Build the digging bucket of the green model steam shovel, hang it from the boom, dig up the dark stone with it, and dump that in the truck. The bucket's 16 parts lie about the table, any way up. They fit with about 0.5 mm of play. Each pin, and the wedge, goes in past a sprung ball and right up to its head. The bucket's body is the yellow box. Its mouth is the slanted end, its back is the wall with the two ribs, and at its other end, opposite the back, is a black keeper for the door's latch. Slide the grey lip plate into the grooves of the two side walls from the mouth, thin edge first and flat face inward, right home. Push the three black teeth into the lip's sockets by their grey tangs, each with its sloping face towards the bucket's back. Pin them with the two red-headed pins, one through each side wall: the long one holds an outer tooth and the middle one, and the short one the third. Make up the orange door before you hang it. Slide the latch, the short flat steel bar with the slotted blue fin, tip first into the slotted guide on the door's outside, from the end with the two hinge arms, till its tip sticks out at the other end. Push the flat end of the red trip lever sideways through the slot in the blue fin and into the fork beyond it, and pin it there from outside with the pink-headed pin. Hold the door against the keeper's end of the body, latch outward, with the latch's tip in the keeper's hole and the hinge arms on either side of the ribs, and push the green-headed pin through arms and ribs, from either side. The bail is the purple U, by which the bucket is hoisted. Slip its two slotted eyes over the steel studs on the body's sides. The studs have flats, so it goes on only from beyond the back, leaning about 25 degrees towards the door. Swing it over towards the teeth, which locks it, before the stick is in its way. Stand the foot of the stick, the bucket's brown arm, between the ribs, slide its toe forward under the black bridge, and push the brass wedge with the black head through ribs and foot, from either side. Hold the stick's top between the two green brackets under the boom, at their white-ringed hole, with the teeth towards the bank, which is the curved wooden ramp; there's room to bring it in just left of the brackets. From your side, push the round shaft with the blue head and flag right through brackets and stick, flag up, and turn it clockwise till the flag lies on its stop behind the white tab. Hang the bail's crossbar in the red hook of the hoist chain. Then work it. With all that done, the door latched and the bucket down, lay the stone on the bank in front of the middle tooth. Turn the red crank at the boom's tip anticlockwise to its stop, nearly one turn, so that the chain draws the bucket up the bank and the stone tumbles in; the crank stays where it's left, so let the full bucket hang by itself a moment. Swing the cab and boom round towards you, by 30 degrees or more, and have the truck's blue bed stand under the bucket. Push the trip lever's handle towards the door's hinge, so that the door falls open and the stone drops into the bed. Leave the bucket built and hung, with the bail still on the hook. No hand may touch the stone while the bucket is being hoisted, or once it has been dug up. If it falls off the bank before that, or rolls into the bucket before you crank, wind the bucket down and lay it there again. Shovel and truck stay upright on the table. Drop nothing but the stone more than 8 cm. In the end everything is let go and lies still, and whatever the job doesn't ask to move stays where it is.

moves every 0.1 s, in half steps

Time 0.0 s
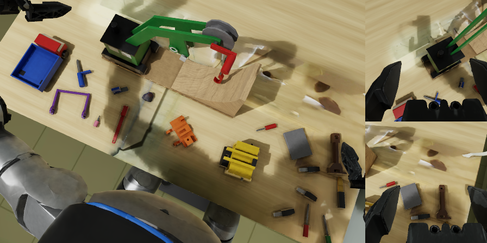C577 R584633270506564577600501492084e560622209 L445613337567560544560492420084e424602278

R493526514493494499483
R488552529487486499483
R485566537482482499490
R486572534481482497500
R483576531481480495500
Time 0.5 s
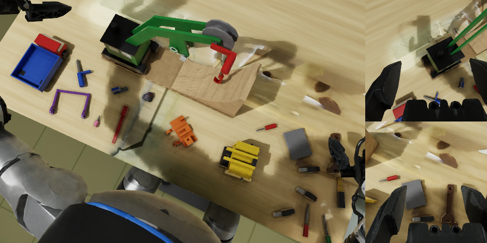C577 R581645275497571570600501502067e560624212 L445613337567560544560492420084e424602278

R482574529481482495500
R477572518481480495500
R473574507481480495500
R474568500482480494500
R482546499488486496500
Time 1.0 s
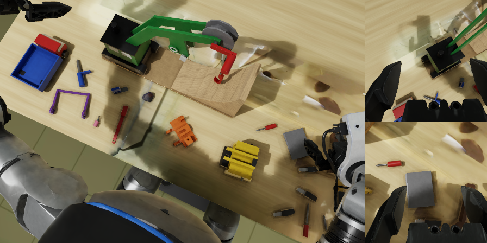C577 R576660276489580559599501516067e558626215 L445613337567560544560492420084e424602278

R486536497490490498500
R485532495492492497500
R485532495492490497500
R488528496494492496500
R490522498495494498500
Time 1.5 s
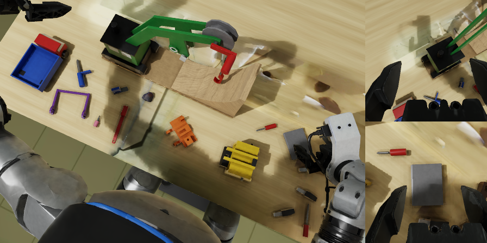C577 R572667275487584553597501523067e557627215 L445613337567560544560492420084e424602278

R491518499495494498500
R495516498497496497500
R494514500497496499500
R494512500497494499500
R496512500
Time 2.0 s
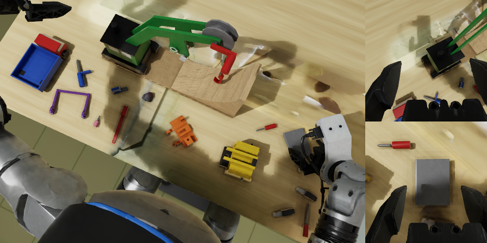C577 R571671273485586549597502525067e557628215 L445613337567560544560492420084e424602278

R497504503
R500498504
R500498504
R500496504
R500496504
R502496504
R502496504
R502496504
R502496504
R500496504
R502498504
R502498504
R500498504
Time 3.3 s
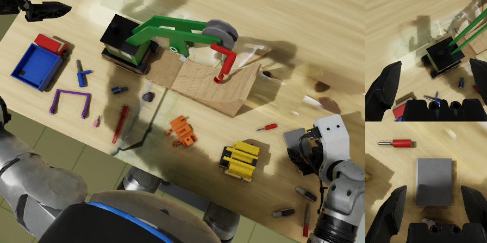C577 R571672273485586549596502526067e556628215 L445613337567560544560492420084e424602278

R500498504
R500498504
R499498503
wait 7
R500510506
R498518512497500499500
R500518511
R502520504
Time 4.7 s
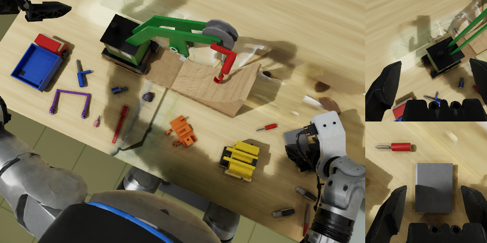C577 R570674275485586548596502527067e556629217 L445613337567560544560492420084e424602278

R503520501
R499520503
R501518502
R499518503
R502518504
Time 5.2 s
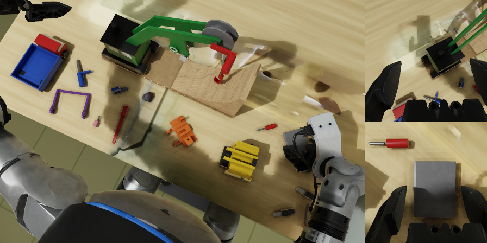C577 R570678276485587548596502526067e555630218 L445613337567560544560492420084e424602278

R500514504
R501508502
hold
hold
hold
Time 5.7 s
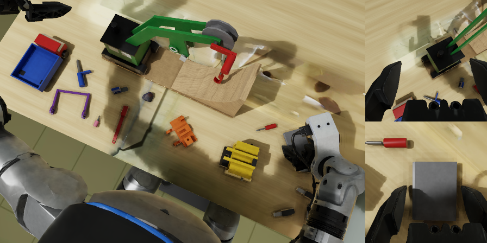C577 R570679276485587548596502527067e554630218 L445613337567560544560492420084e424602278

R500500500499500498473
R500500500500500500473
R500500500500500500484
R500500500500500500490
R500500500500500500490
R500500500500500500490
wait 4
R495472493500502500490
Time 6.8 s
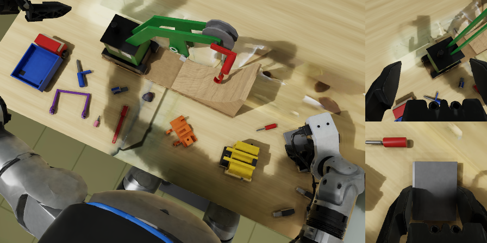C577 R570679276486587548596501526051e554630217 L445613337567560544560492420084e424602278

R489444485500504500490
R473442466503512501490
R459456450503518503490
R455468443503520503490
R455478443504520500490
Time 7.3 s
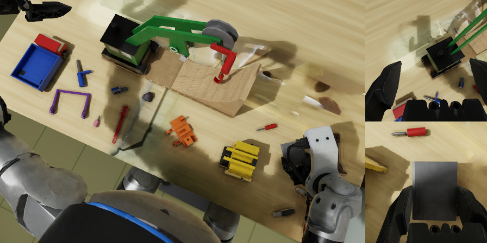C577 R564671266491587548599501517051e552632207 L445613337567560544560492420084e424602278

R455494443504520500490
R459502443504518498490
R478500464503514497490
R487508473503510497490
R487516475502508499490
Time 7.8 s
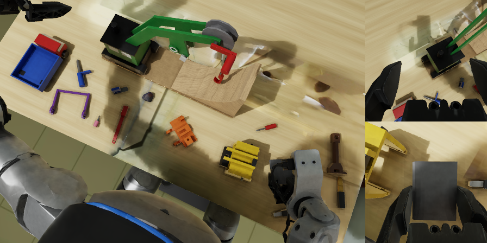C577 R556672257495586551600502506051e544635198 L445613337567560544560492420084e424602278

R485522474502508499490
R487516479501506497490
R490514482
R495510487499504498490
R494512492
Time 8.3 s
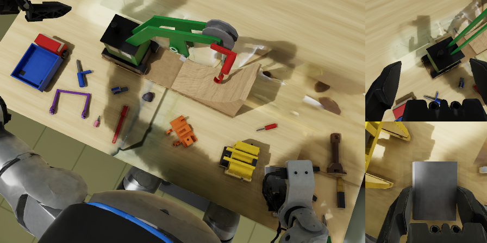C577 R554675254498586551600501501051e539636194 L445613337567560544560492420084e424602278

R496516495
R496520495
R497524493
R497520493
R497514493
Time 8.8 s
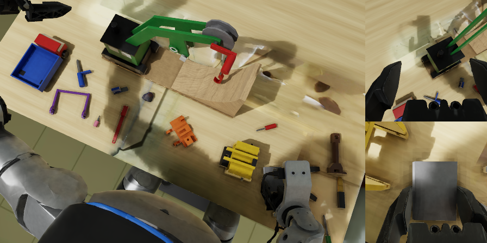C577 R554678254499586552600501501051e537637193 L445613337567560544560492420084e424602278

R495508493
R495506493
R495506493
R495504493
R495504493
R495506493
R495504493
R495504493
R495504493
R495504493
R495504493
R496504495
R497502497
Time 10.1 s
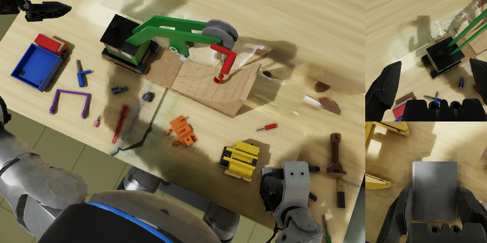C577 R554679253499586551600501501051e537637193 L445613337567560544560492420084e424602278

hold
hold
R501490491500500500531 L524510486500508500460
R500478485500500500531 L548522469502514499460
R501470482500500500521 L566522461504520498473
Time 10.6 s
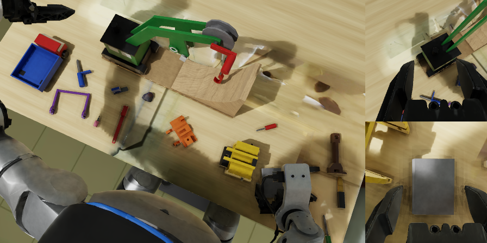C577 R554677251500586551600500501078e537636192 L449618334568562540556491418048e423605276

R501464487500494500500 L572510459507522495493
R502462488500488500500 L573508461507522495500e493520488
R502462488498486501500 L566514461505520496500e493518488
R501468497498480501500 L567516459505522496500
R502472506498476501500 L569518458506522498500
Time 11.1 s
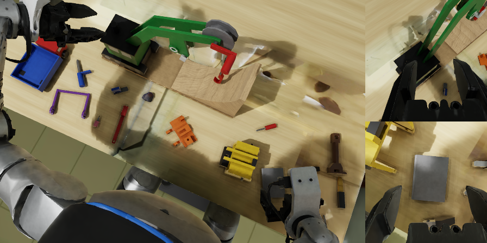C577 R555669250496587550599499511080e543632190 L464623326575560530542492410044e422611274

R503474512497472499500 L565520460504520498500
R505476511497472499500 L565522460502520499500
R505478511497470499500 L565528458502520499500
R503480512496470502500 L562528457502520499500
R503478512496470502500 L561526455502520499500
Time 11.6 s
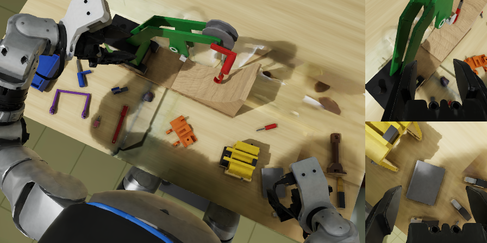C577 R556664252487588546594497533080e551627192 L478628317579558519528494404044e424618274

R505478511496470500500 L562528452501520502500
R504478509497472499500 L561528453501520502500
R506480510497472499500 L560526451502520499500
R506482510497470499500 L561528449502520499500
R508484510497472499500 L559526449502520499500
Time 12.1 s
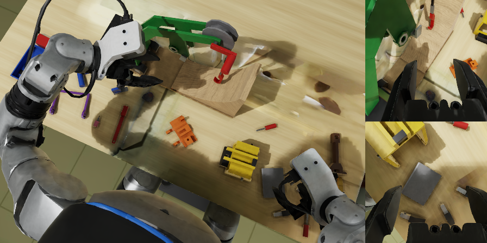C577 R558660254478589540584496554080e557622196 L491635307581558508513494401044e429624275

R505486507497472499500 L558526447503520501500
R507488506497472499500 L557528446502520499500
R507490506497472499500 L554526447502518499500
R506494504497470499500e521466513 L553526445503518501500
R505496502497470499500e520464511 L555526445504518500500
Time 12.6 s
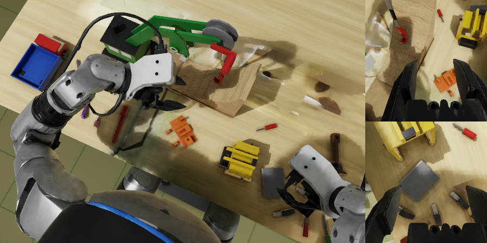C577 R559658255472591532570497572080e560618199 L503640295582557496499494400044e435629276

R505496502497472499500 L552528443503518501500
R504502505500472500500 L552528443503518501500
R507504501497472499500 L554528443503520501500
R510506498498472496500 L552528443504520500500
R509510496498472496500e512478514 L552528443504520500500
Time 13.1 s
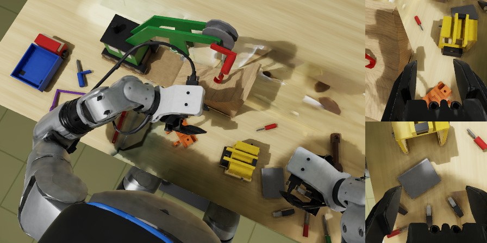C577 R559660255466591523552498586080e562615202 L515646284580558485485495401044e442634277

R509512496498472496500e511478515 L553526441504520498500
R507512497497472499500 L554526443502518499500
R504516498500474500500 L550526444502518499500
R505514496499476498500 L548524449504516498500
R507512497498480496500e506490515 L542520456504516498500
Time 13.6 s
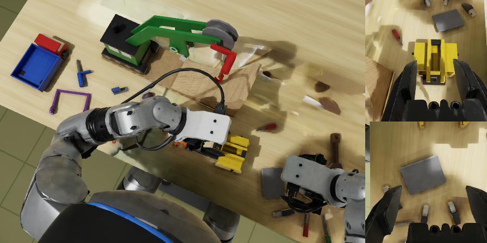C577 R559664253464592513532499595080e564613205 L525652272578558476473496404044e451637276

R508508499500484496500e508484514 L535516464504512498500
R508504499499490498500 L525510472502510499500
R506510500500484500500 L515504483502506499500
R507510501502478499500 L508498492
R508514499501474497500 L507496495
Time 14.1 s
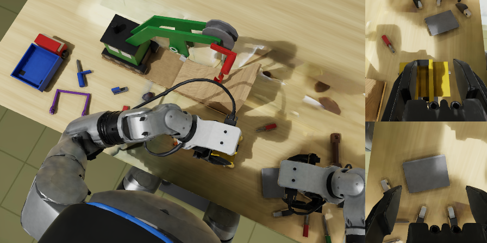C577 R559667252463593506517500599080e564613208 L528654269576559473469496405044e454638276

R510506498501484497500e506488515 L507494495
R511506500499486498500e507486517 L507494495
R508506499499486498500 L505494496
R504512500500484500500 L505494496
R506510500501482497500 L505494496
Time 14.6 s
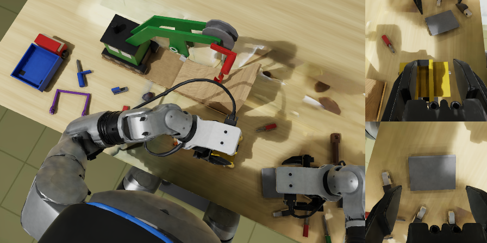C577 R560671251464593499503502600080e565612211 L528654269576559473469496405044e454638276

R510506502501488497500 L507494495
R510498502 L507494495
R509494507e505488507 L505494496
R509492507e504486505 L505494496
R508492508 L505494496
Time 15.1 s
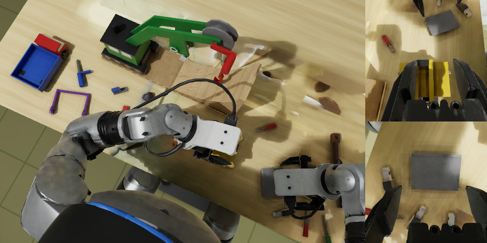C577 R560672250465594496497503600080e565612213 L529654269576559473469496405044e454638276

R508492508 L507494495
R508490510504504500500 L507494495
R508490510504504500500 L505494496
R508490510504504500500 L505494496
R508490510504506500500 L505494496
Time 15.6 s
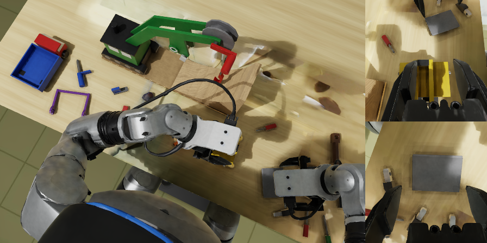C577 R560672250465594496496503600080e565612213 L529655269576559473469496405044e454638276

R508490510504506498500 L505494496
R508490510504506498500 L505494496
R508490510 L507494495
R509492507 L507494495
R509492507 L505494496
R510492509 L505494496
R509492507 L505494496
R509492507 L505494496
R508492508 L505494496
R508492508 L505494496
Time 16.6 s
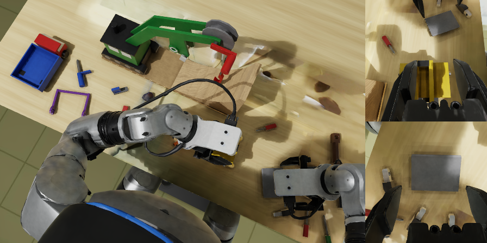C577 R560672250465594497497502600080e565612213 L529654269576558473469497405044e454638276

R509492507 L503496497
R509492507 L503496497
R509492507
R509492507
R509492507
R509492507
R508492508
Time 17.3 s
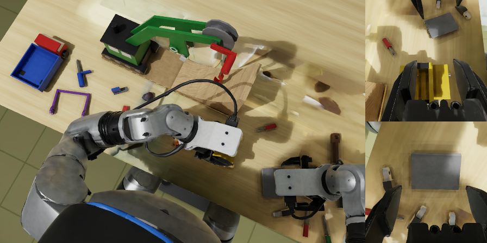C577 R561672250466594497498502600080e565612213 L529654268577558473468497405044e455637276

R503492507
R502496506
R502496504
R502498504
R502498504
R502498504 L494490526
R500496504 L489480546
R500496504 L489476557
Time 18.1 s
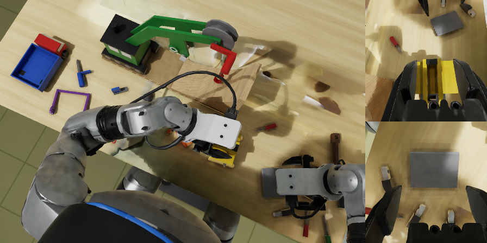C577 R561671250466594498499502600080e565612213 L528652273577559474468499405044e454636278

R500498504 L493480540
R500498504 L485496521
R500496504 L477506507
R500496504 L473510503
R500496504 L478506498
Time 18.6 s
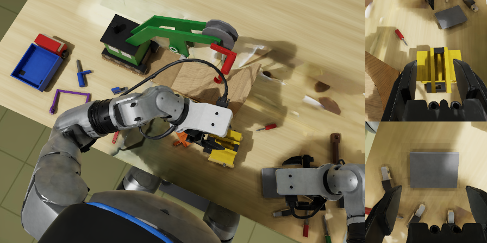C577 R561671250466594498499502600080e565612213 L524652277576559473468498405044e450634279

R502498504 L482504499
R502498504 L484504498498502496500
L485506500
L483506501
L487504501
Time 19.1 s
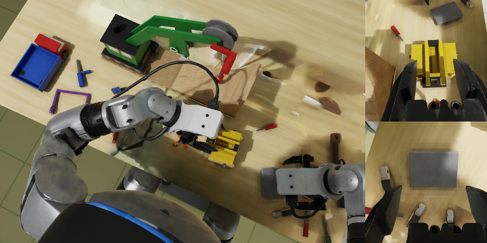C577 R561671251466594498499501600080e565612213 L521653276577557471467497406044e446635277

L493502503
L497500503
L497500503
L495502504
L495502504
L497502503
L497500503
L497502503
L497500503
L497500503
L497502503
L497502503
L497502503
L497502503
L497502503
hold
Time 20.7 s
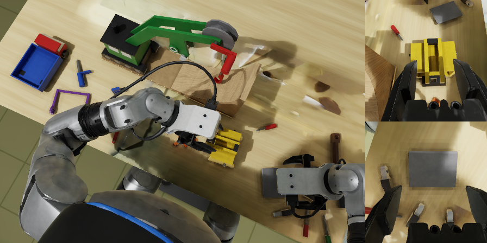C577 R561671251466594499499501600080e565612213 L521653276577557471467498406044e445635277

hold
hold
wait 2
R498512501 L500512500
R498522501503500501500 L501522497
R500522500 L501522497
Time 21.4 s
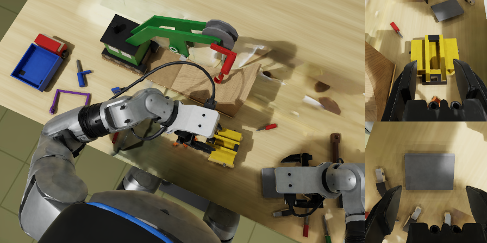C577 R561672252464593500499499600080e565613214 L520656276577557472468497405044e445635276

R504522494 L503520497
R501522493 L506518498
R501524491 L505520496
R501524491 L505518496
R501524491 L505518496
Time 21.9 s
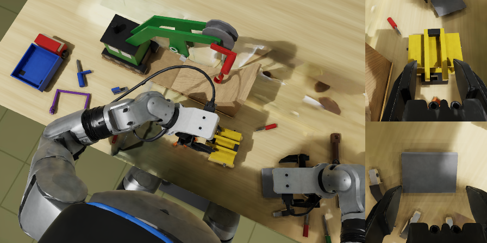C577 R560676252465593501499499600080e564615214 L521660276577557472468497405044e445636275

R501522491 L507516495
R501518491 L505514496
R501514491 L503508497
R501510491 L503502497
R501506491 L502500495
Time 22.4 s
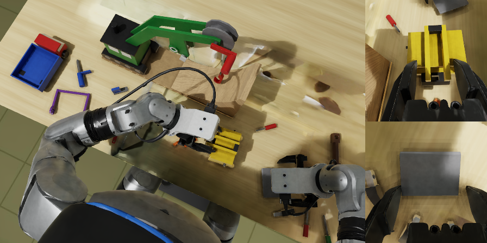C577 R560678252465594501499499600080e564616215 L521662276577557472468497405044e445637274

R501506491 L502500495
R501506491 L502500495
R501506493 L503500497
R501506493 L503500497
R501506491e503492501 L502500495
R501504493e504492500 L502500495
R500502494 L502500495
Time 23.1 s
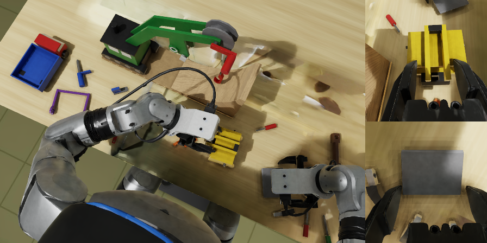C577 R561679252465594500499500600080e564615215 L521662276577557472468497405044e445637274

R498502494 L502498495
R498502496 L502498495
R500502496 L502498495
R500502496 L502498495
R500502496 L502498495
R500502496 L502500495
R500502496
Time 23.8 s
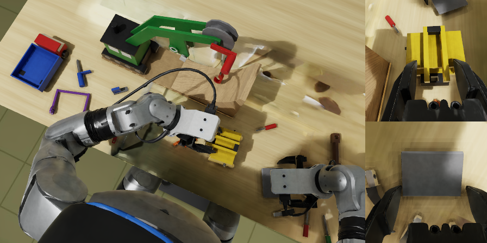C577 R560679252465594500499500600080e564615215 L521662276577557472467497405044e445637274

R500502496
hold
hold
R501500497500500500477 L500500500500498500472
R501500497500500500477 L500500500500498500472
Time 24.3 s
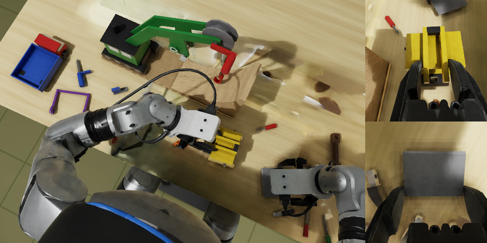C577 R561679251465594500499500600069e564615215 L521662276577557472468497405031e445637274

R499500498500500500487 L500500500500500500484
R499500498500500500490 L501500502500500500490
R500500500500500500490 L501500502500500500490
R502500499500502500490 L501500502500500500490
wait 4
R498474501500504500490
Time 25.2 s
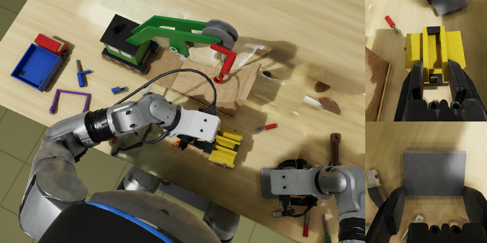C577 R561679251465594500500500600068e564614214 L521662276577557472468497405028e445637274

R499446503501508497490
R494438511503522497490
R486448519507532497490
R484472524509540496490 L503476497502500499490
R488488524508538494490 L508456494
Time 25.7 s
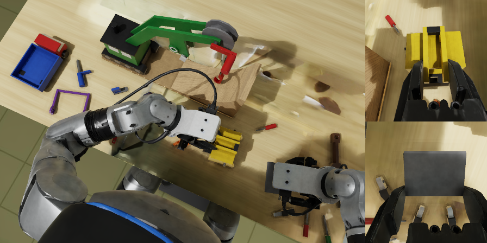C577 R559669253470595509519496598068e566608209 L522660276577558473468498405028e446637274

R493498520507528495490 L508456492503502497490
R497502514505520496490 L517472484503506492490
R500504511505516496490 L524490479505506491490
R499506509503514497490 L528494478507506491490
R499506509504512498490 L524498484506506493490
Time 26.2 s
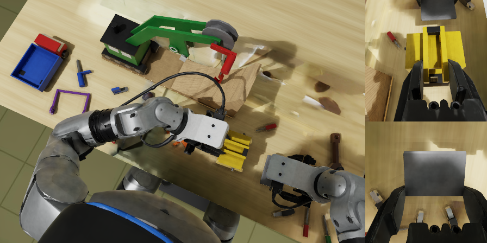C577 R559670255475595516533493594068e566608207 L526656273578555472465501406028e449637275

R499506507504508498490 L519498488507506495490
R496504506504506498490 L517498489505504496490
R497504508504506498490 L516496487505504496490
R497504508502506499490 L516496487504504494490
R499504507502506499490 L517498489504504494490
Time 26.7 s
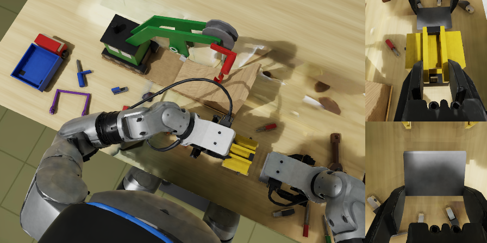C577 R558671256476595519539492592068e565608207 L529657270579554471463505407028e451638275

R498502505 L512498493504504494490
R497500503 L507496495
R497500503 L503494497
R497500503 L501494497
R497500503 L501496497
R497500503 L501494497
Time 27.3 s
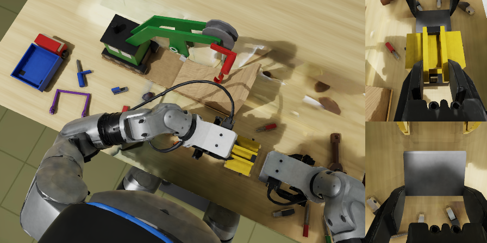C577 R558672256477595519540491591068e565609207 L530657270579554471462506408028e452638275

R497500503 L503494497
L503494497
L501494497
L501496497
L501494497
L503494497
L503494497
L501494497
L501496497
L501496497
L503494497
L503494497
L501496497
L501496497
L501496497
L501496497
L501496497
L501496497
L501496497
L501496497
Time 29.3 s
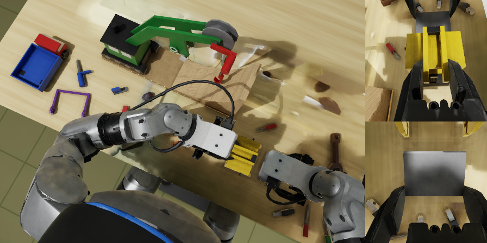C577 R558672257477595520540491591068e565609207 L530657270579553471462506408028e452638275

L501496497
L501496497
R496502506 L501496497
R491504510501500502490 L501496497
R489506511 L501496497
R490506508 L501496497
R490504508500500500490
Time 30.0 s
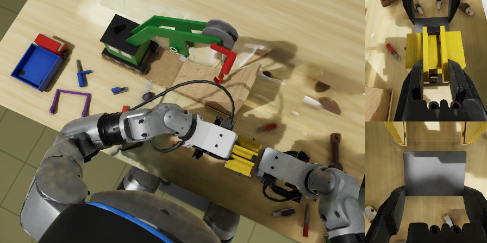C577 R556673258475595520540491591068e565611208 L530656270580553471462507408028e452638275

R488502507
R488500507
R492500506
R497500503
hold
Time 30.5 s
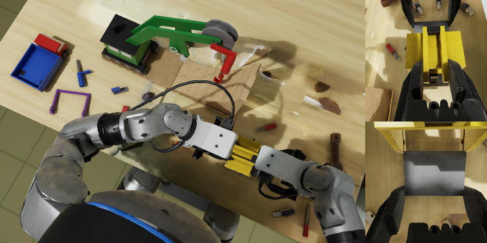C577 R554673259475595520540491591068e565611209 L530656270580553471462507408028e452638275

hold
R493500503
R487500505
R487500505
R483500507502498499490
R483500507
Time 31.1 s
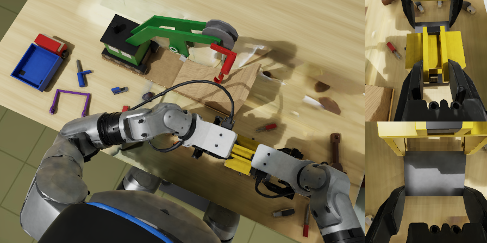C577 R552673260476595520540490591068e565612210 L530656270579554472462507408028e452638275

R485500506
R487500505
R487500505
R487500505
R489500505
